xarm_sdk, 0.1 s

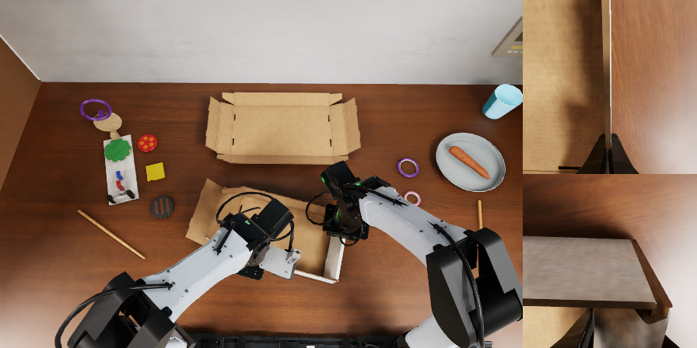R 272 -127 31, -1 -1 -100, -22 -98 1, 27. L 197 86 54, 5 -1 -100, -97 24 -5, 3. Camera 42 55 868, 42 2 -91, 2 -100 -1
right.set_servo_cartesian([272.2, -127.5, 31.4, 179.3, 0.3, -12.6])
right.set_gripper_position(237)
left.set_servo_cartesian([197.1, 85.6, 53.9, -177.1, -0.2, -104.1])
left.set_gripper_position(26)

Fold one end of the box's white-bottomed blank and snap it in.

right.set_servo_cartesian([265.1, -132.4, 28.8, 179.8, 0.4, -13.6])
right.set_gripper_position(133)
left.set_servo_cartesian([197.0, 88.5, 53.1, -176.9, 0.7, -103.9])
left.set_gripper_position(0)
